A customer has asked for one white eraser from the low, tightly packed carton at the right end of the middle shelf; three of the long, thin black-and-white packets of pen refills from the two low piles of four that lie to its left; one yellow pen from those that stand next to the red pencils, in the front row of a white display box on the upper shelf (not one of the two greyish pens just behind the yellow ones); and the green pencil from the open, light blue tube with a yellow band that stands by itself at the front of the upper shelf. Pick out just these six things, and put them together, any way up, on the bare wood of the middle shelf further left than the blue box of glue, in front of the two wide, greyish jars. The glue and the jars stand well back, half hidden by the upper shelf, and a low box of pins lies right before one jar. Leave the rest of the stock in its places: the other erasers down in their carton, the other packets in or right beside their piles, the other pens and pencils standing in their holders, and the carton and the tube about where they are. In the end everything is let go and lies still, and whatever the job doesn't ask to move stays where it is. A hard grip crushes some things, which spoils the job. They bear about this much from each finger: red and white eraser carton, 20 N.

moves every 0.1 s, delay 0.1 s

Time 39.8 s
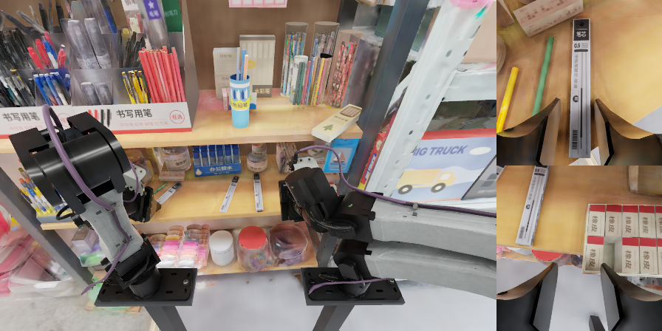C539 R530626364486547587599500516048 L427637375538541583589509455038

R501484531503501508500 L500464500498498496500
R495486526503499507500 L498459500497496494500
R488483519504496506500 L497479487489483482500
R486479516506496506500 L495498475482472471500
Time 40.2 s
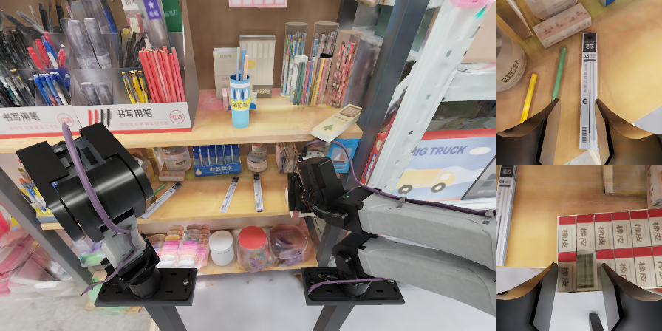C539 R536628370493551585600501508048 L425627375534542584590512458038

R488485509505497506500 L486500473481462466500
R492493504502499505500 L480495475483458465500
R493493504503499505500 L478492475486455465500
R493493504502499504500 L477491475488453465500
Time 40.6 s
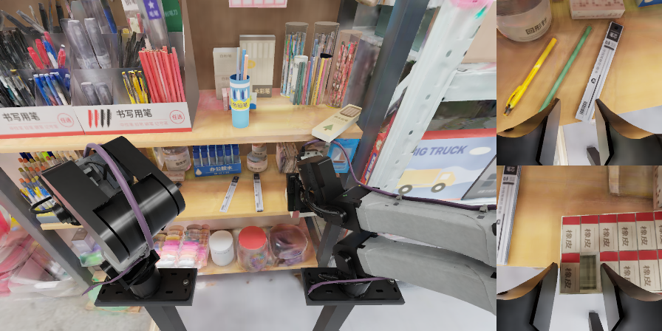C539 R535628371491552585599501510048 L417626368512548587599486494038

R493493504502499504500 L472485474491450469500
R494494504502500504500 L467480473493449473500
R494493505503500504500 L456468469494447486500
R494493505502500504500 L448461465493447495500
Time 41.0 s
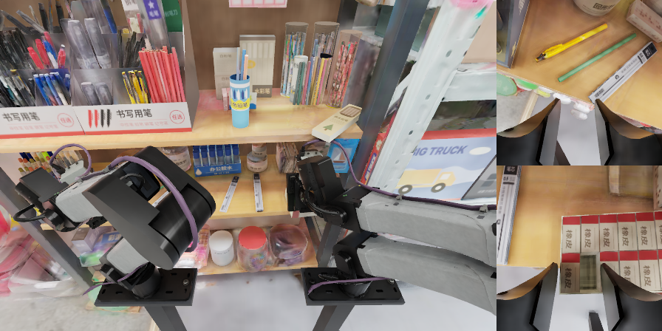C539 R535628371491552585599501510048 L407624359482558580583466543038

R494493505502500504500 L444452462488455511500
R494492505503500504500 L441446460484463522500
R493492505503499504500 L439446460482467524500
R493492505503500504500 L436447460483468523500
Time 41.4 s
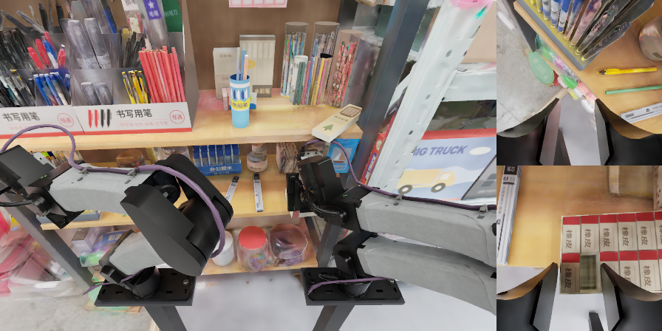C539 R535628371491552585599501510048 L390612348445561557560483578038

R494493505503500504500 L450460465488471513500
R494492505503500504500 L463471470493473505500
R494492505503500504500 L477478481498481503500
R494492505503500504500 L486481489501487503500
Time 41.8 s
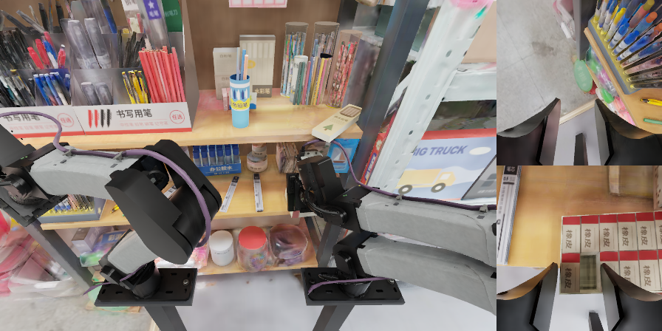C539 R535628371491552585599501510048 L377605338428562531540501592038

R494493505503500504500 L494483498503495504500
R494493505503500504500 L498486503504500504500
R494492505503500504500 L499486505504500503500
R494492505503500504500 L499487505504500503500
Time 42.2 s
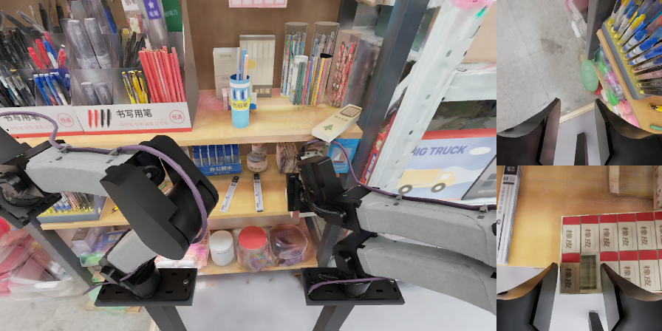C539 R535628371491552585599501510048 L375604336426562526535503594038

R494492505503500504500 L499488505504500503500
R494492505503500504500 L499488505504501503500
R494492505503500504500 L499488505504501503500
R494492505503500504500 L499489505504500502500
R495493505502500504500 L498490505503500502500
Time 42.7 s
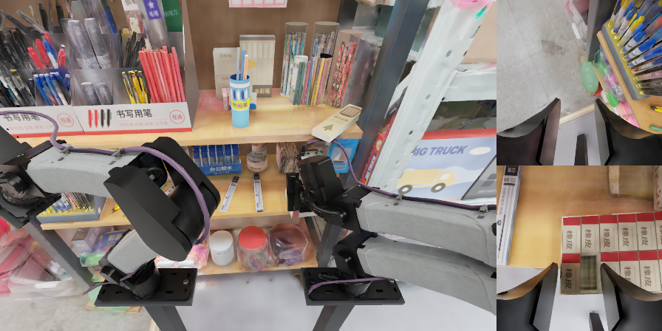C539 R535628371490552585599502510048 L375603336425561526535503594038

R496494504502500503500 L498490505503500502500
R497496503 L499490505503500502500
R499496502 L499490506504501502500
R499497502 L499490505504501502500
